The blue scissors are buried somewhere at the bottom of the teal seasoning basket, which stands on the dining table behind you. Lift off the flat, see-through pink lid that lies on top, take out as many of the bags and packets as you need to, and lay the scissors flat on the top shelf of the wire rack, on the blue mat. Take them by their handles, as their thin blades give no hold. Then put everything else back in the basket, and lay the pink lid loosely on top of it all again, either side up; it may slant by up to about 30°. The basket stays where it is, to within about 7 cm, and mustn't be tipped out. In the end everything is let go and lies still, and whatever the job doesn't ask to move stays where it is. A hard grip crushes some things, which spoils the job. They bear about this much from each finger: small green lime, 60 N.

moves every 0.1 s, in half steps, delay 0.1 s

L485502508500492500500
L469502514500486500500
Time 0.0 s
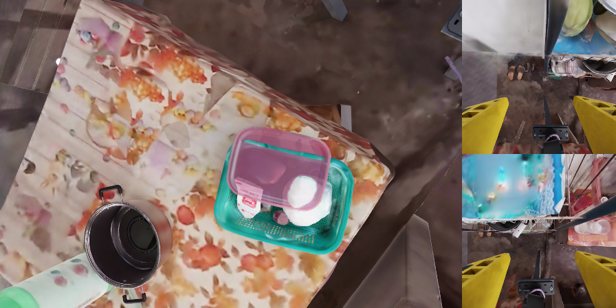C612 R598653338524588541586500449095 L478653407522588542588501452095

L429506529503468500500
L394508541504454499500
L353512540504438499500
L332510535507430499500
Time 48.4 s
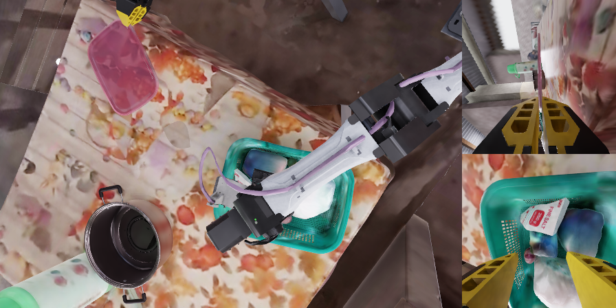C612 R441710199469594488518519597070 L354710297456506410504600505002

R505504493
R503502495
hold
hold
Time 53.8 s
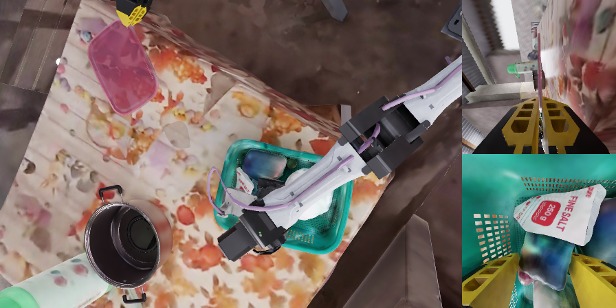C612 R441725194470595496514509599067 L354710297456506410504600505002

R507514499499508499500
R507514499497510497500
R507514499497510497500
R507514499497510497500
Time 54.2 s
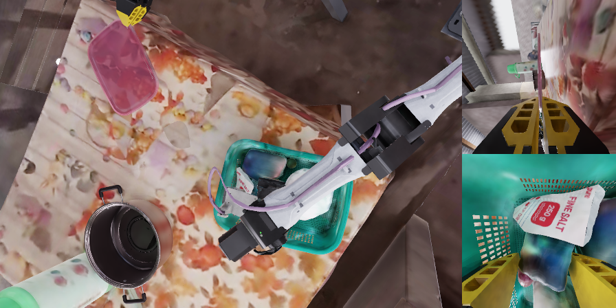C612 R441725194469595496514508599066 L354710297456506410504600505002

R507514499497508497500
R507514499499508496500
R509514498499508496500
R507514499499508496500
R509514498497508497500
R509514498497508497500
R509514498499508496500
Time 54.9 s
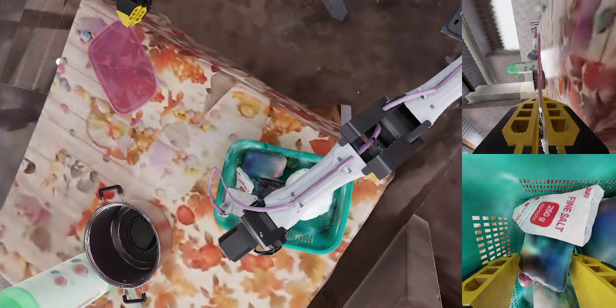C612 R440725194469595497515508598066 L354710297456506410504600505002

R509514498497506494500
R509514498497506494493
R509514498497506494493
R509514498499506496486
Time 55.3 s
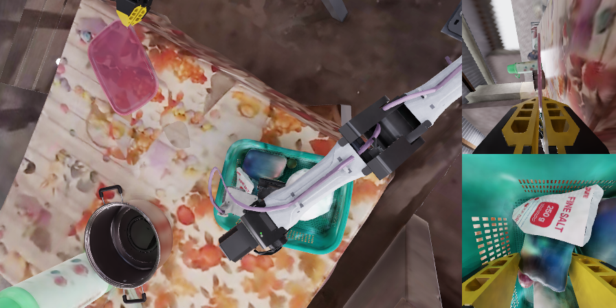C612 R440725194469595497516509598063 L354710297456506410504600505002

R510514499499504496486
R510514499499502496486
R510514499499502496486
R510512499499502496493
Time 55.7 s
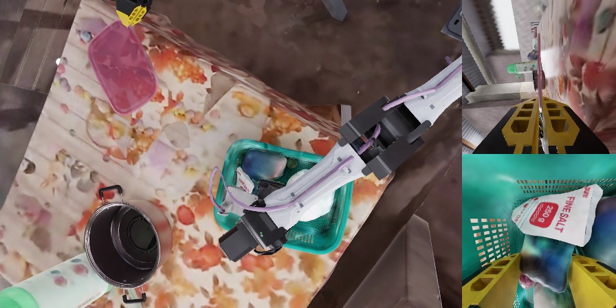C612 R440725194469595497518509598058 L354710297456506410504600505002

R510512499499502496493
R510508499499500496493
R508504500
R506492500
R504480502
R497466503496498498490
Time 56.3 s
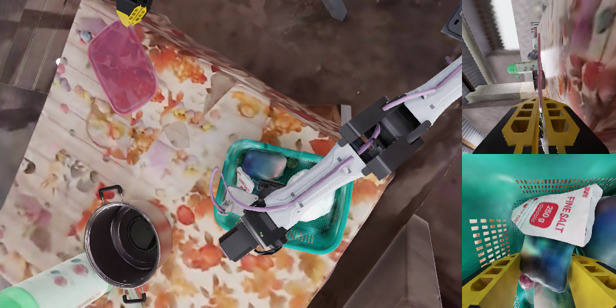C612 R440726194469595497518509598058 L354710297456506410504600505002

R493454504493498501490
R483444505490496507490
R474434504487494509490
R468422507485494513490
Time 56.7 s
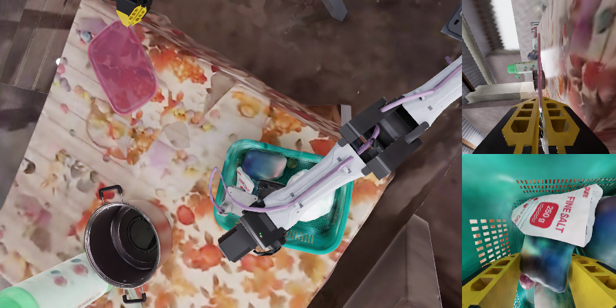C612 R440726194469595497519509598058 L354710297456506410504600505002

R461410511484494515490
R461388519483496518490
R462366529485500519490
R465346539483502520490
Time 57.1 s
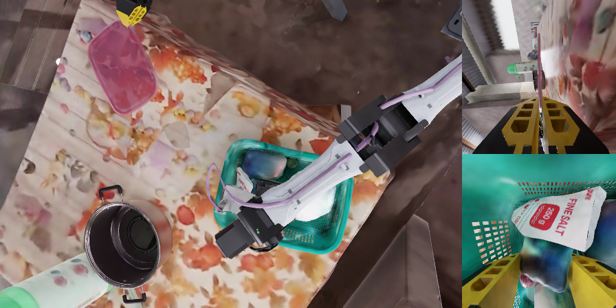C612 R439725194471595494517512598058 L354710297456506410504600505002

R472336547486504520490
R479344540488502519490
R486362532489502518490
R493392525492500515490
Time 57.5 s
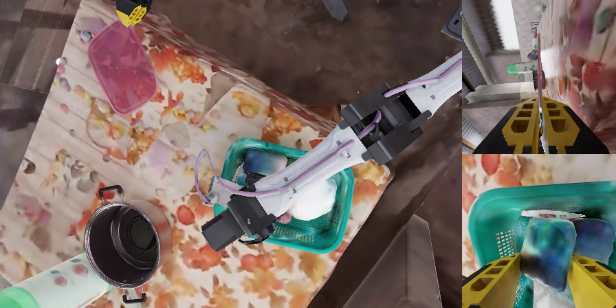C612 R436714199467594491520516597058 L354710297456506410504600505002

R493410519494498514490
R492416515494498514490
R488414511492498515490
R488414511492498515490
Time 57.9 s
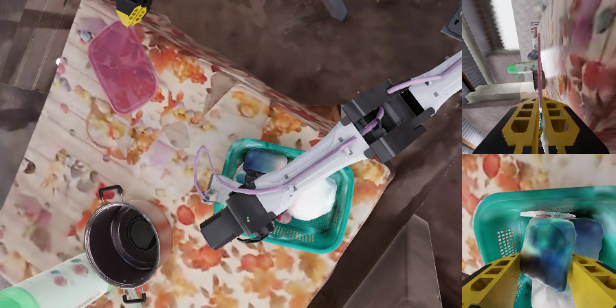C612 R437712200468594491520516597058 L354710297456506410504600505002

R488414511492498515490
R488418511492498515490
R491432508494500511490
R494456503495500507490
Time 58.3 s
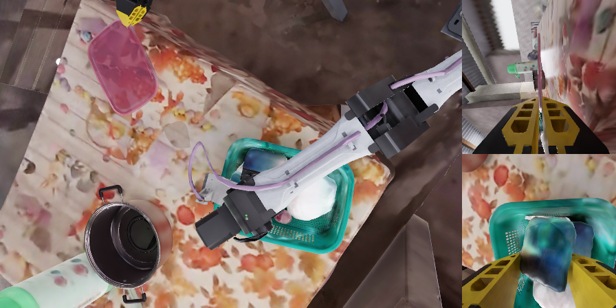C612 R436705201464593489519519596058 L354710297456506410504600505002

R499484499
hold
hold
hold
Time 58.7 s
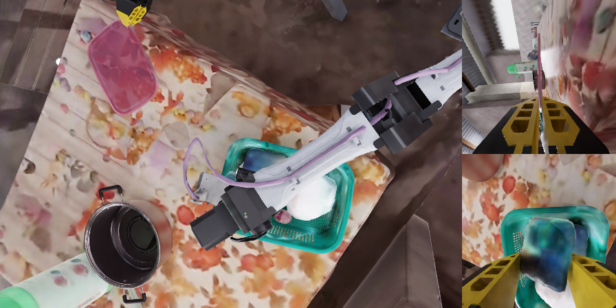C612 R435701202462592488518521596058 L354710297456506410504600505002

hold
hold
hold
hold
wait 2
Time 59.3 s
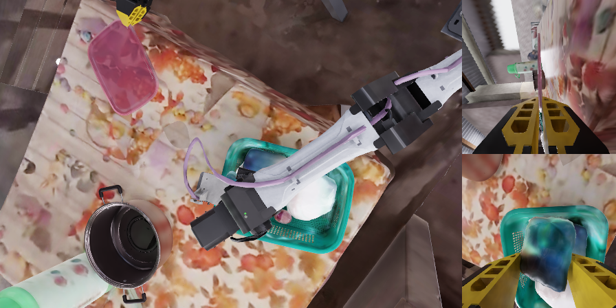C612 R435701202462592488518521596058 L354710297456506410504600505002

hold
R499504499
R499504499
R499506499
R500510500
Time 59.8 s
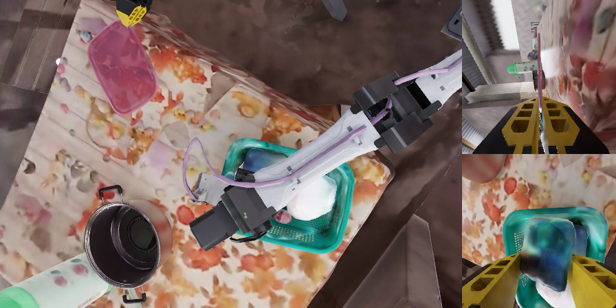C612 R435700202461591487518521596058 L354710297456506410504600505002

R501512501
R501512501
R494512511
R485512519503498500490
R465512545503498503490
R447514569503496506490
R426514601505496509490
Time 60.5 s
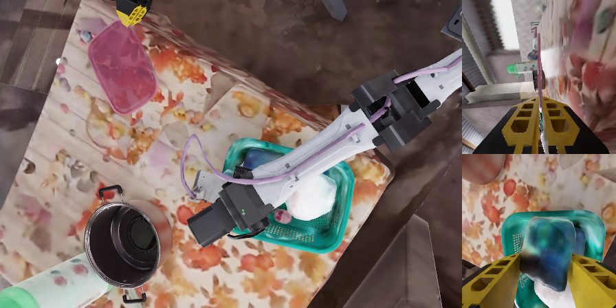C612 R433701205461591488518520596058 L354710297456506410504600505002

R413498616503494516490
R406484617503490521490
R407482612503488524490
R413492607506486522490
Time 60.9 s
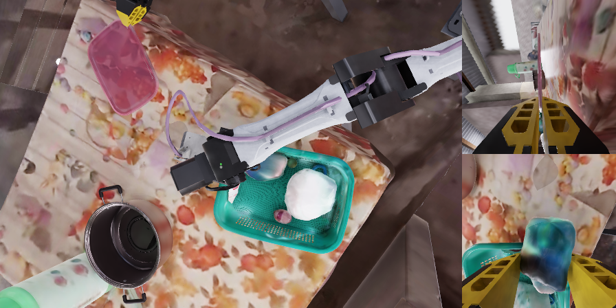C612 R421708224460591492519516597058 L354710297456506410504600505002

R418506603507486520490
R424522592508488515490
R430548581508488509490
R444576561508490500490
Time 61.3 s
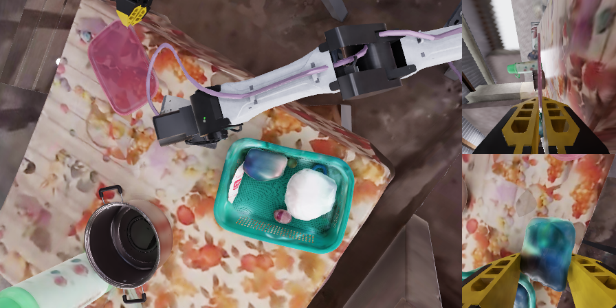C612 R409708243453588495516514598058 L354710297456506410504600505002

R456588544507492496490
R470578527504494496490
R476562516503494497490
R480542507
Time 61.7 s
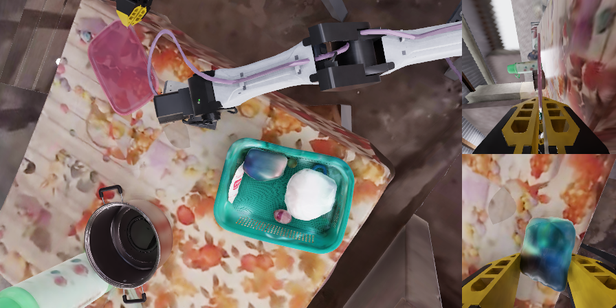C612 R403724251458591498515509598058 L354710297456506410504600505002

R481530506501498501490
R487522504
R488516505
R494514505
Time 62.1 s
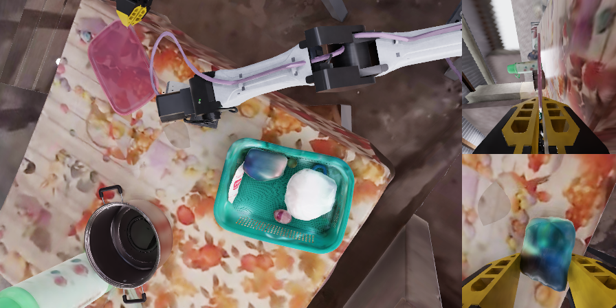C612 R402727251457590498514509599058 L354710297456506410504600505002

R494514505
R494514505
R494514505
R494514505
R494514505
R497514505
R498514504
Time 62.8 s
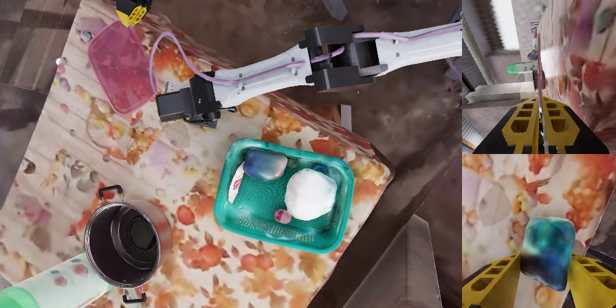C612 R401726251456590498514509599058 L354710297456506410504600505002

R501514504
R503514503
R503514503
R503514503
